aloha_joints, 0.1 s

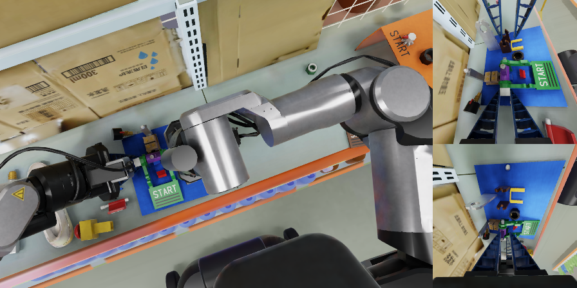R joints -96 -41 67 -110 -82 80 93, 345 61 105, 21 25 -94, -98 3 -21, 19. L joints -60 86 -67 -107 -47 -43 -4, 368 157 46, 13 -70 -70, -98 2 -20, 20. Camera 205 11 846, 18 -6 -98, -33 -94 0
[-1.043, 1.499, -1.165, -1.867, -0.819, -0.743, -0.067, 0.19, -1.679, -0.718, 1.166, -1.920, -1.428, 1.391, 1.629, 0.19]

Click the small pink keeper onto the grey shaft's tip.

[-1.044, 1.500, -1.166, -1.868, -0.820, -0.743, -0.067, 0.00, -1.671, -0.759, 1.143, -1.924, -1.466, 1.410, 1.598, 0.19]
